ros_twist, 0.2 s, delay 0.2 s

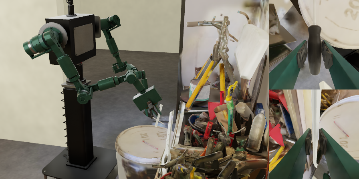R 560 -99 55, 51 21 -83, -82 -17 -55, 16. L 405 228 -114, 21 -12 -97, -58 -81 -2, 29. Camera 984 -1681 803, -32 88 -34, 94 34 0

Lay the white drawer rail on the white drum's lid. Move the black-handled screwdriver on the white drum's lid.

right_twist: {linear: {x: -0.169, y: 0.041, z: -0.136}, angular: {x: -0.08, y: 0.29, z: 0.45}}
right_gripper: {position: 0.000}
left_twist: {linear: {x: -0.018, y: 0.147, z: 0.005}, angular: {x: 0.00, y: 0.00, z: 0.00}}
left_gripper: {position: 0.015}
